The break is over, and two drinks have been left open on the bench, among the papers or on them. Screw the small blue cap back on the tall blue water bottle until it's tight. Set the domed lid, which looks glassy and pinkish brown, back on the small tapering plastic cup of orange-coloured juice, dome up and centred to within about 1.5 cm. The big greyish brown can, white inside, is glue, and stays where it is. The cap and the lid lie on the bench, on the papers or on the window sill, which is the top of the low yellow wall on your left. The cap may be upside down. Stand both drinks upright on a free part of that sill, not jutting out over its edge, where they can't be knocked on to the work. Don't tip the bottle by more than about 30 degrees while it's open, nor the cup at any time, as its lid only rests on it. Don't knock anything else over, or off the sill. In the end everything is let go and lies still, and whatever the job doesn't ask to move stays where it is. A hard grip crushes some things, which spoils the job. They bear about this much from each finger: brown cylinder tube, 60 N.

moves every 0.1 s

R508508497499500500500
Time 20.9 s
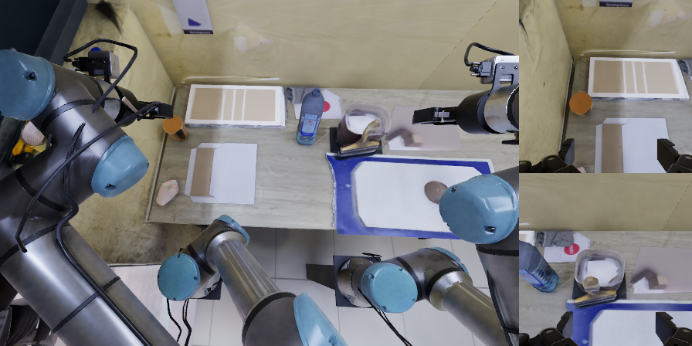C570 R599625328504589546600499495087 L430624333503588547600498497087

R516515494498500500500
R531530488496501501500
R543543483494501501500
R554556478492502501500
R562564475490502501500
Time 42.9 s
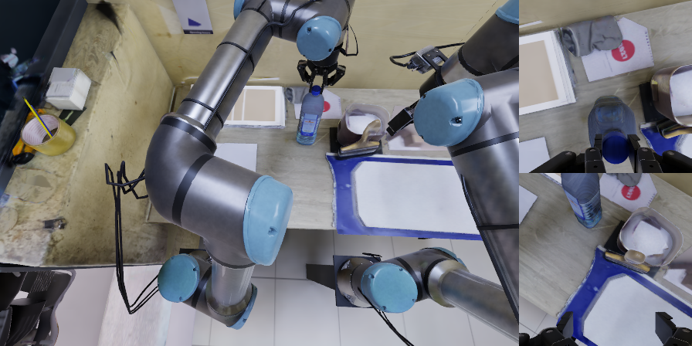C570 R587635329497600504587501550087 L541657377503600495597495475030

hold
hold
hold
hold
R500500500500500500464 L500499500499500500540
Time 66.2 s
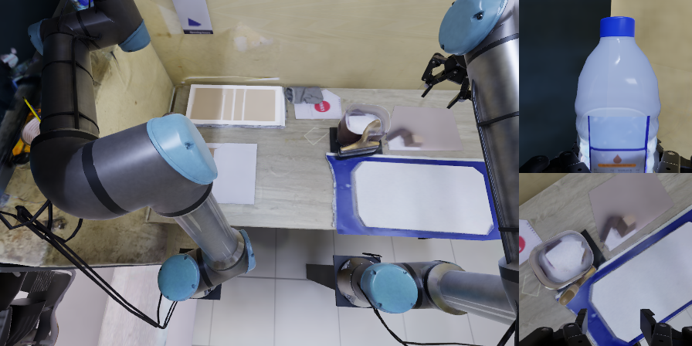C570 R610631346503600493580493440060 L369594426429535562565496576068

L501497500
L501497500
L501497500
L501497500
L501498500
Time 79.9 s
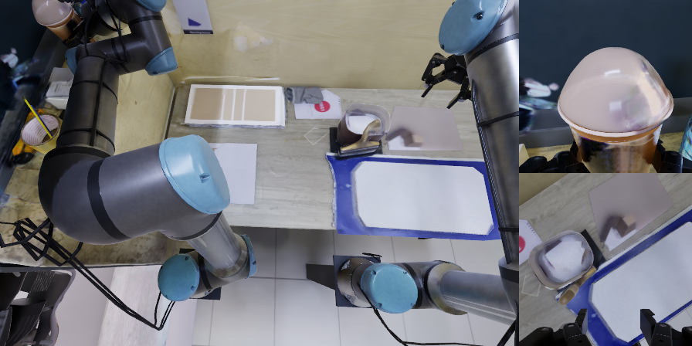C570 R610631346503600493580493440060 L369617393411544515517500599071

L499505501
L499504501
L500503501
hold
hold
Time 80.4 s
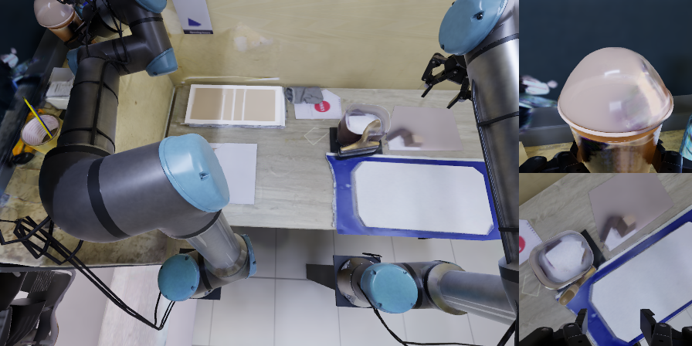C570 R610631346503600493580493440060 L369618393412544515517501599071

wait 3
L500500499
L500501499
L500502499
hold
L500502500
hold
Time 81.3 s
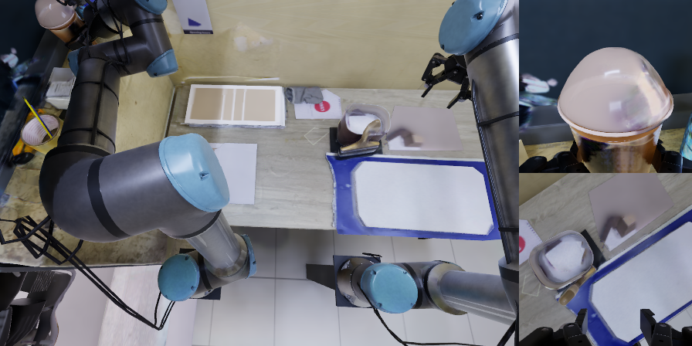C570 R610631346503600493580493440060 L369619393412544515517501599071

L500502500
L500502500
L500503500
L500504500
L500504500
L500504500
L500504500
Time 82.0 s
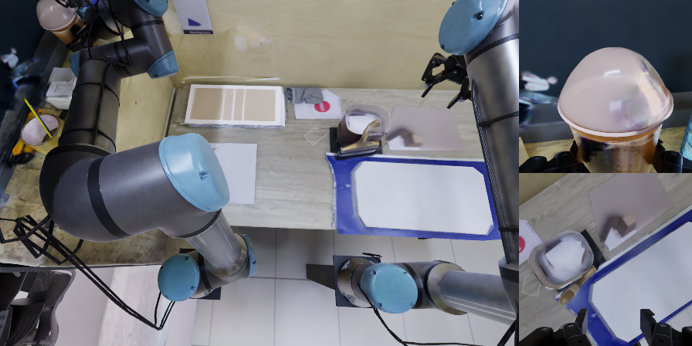C570 R610631346503600493580493440060 L369620393412544515517501599071

L500504500
L500504500
L500503501
L500500500
hold
L500499500
L500498500
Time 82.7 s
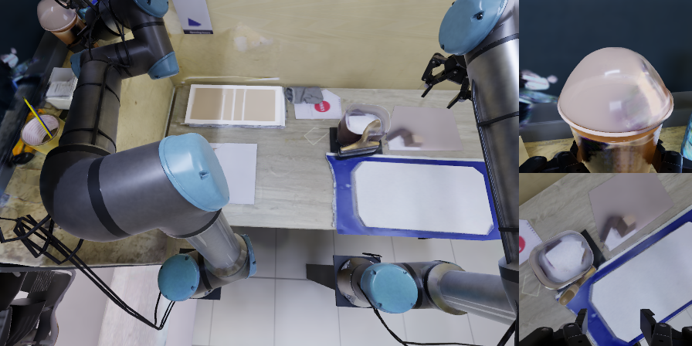C570 R610631346503600493580493440060 L369620393411544515517500599071

L500497501
L500496501
L500497501
L500497501
L500497501
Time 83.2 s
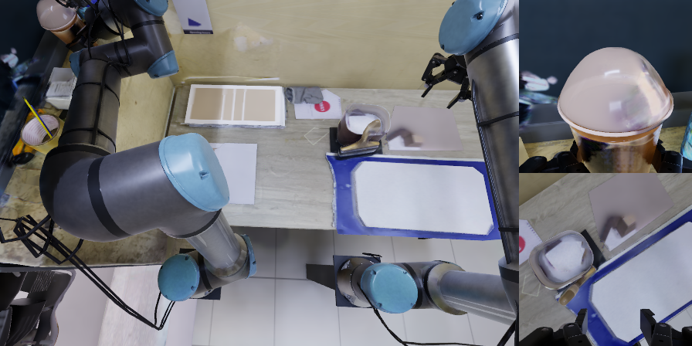C570 R610631346503600493580493440060 L369620393412544515517501599071

L500498501
L500498501501500500517
L500499501501500500517
L500500500500500500517
L500500500500500500517
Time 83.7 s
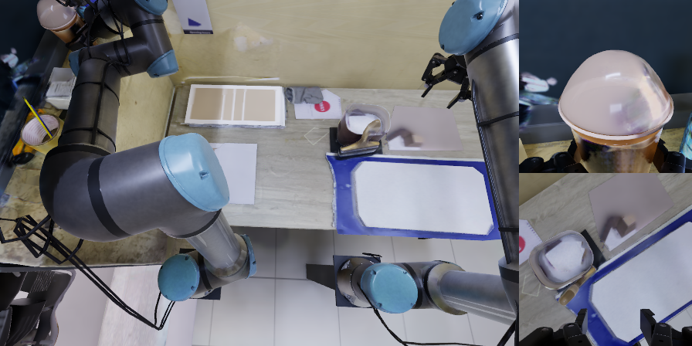C570 R610631346503600493580493440060 L369619393411544515517500599081

L500500500500500500513
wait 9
L512498498
L524496496
L544491492
L561486489
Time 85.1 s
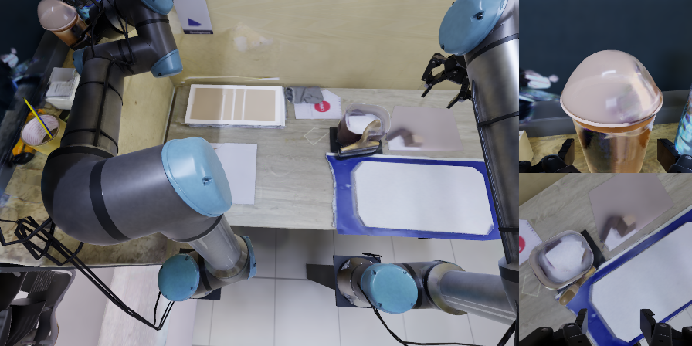C570 R610631346503600493580493440060 L374618393412544515517500599088

L572480487500500498500
L579476485500500496500
L580469485499500492500
L579462485499500488500
L570461486499500487500
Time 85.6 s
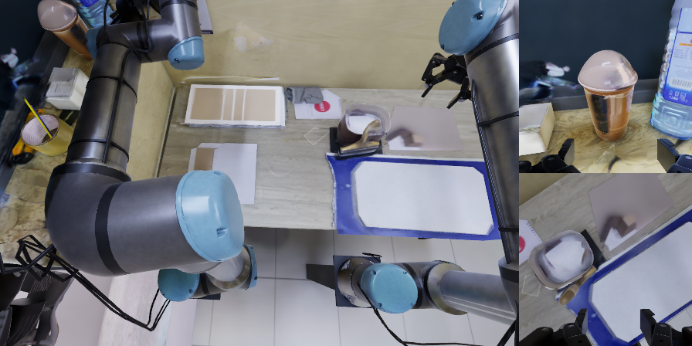C570 R610631346503600493580493440060 L396611389414550515517500599088

L561463487499500486500
L543472490499500490500
L527480492500500493500
L515488495500500496500
L507493497
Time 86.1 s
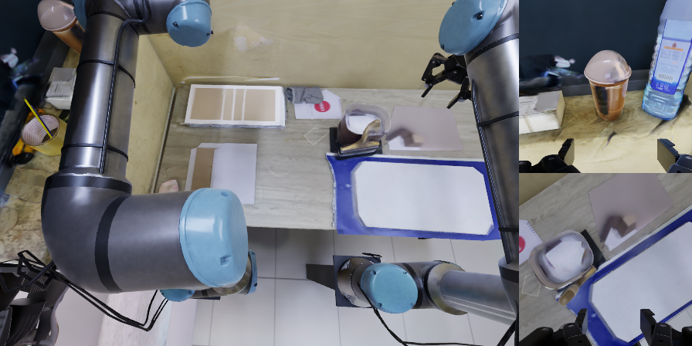C570 R610631346503600493580493440060 L409604386420558514517500599088

L504495498
L502497499
L501497499
hold
hold
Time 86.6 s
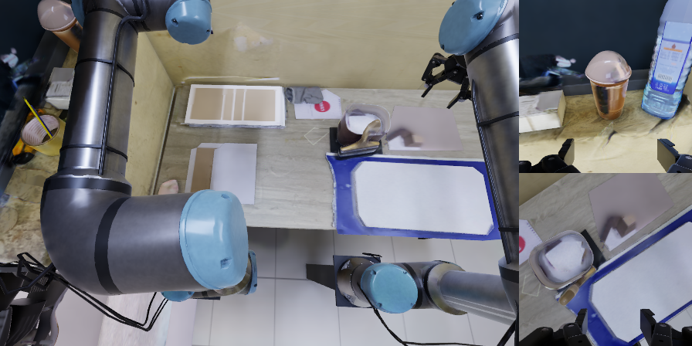C570 R610631346503600493580493440060 L410603386420559514517499599088

hold
hold
hold
hold
hold
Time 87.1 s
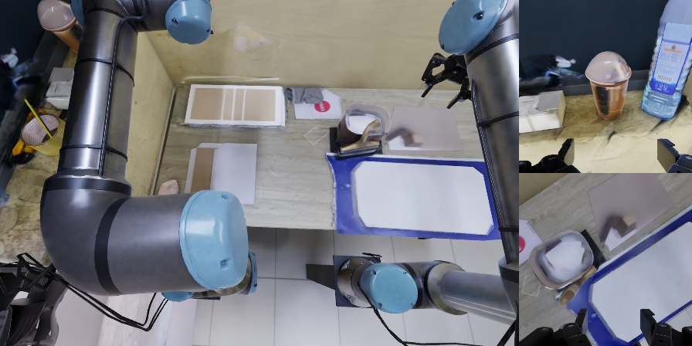C570 R610631346503600493580493440060 L410603386420559514517499599088

hold
hold
hold
hold
hold
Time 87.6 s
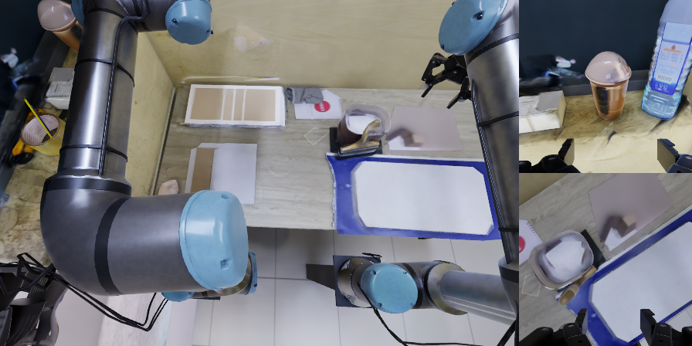C570 R610631346503600493580493440060 L410603386420558514517499599088

hold
hold
hold
hold
hold
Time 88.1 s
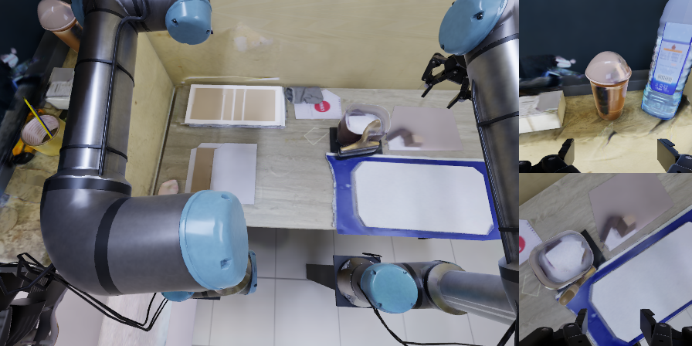C570 R610631346503600493580493440060 L410603386420558514517499599088

done
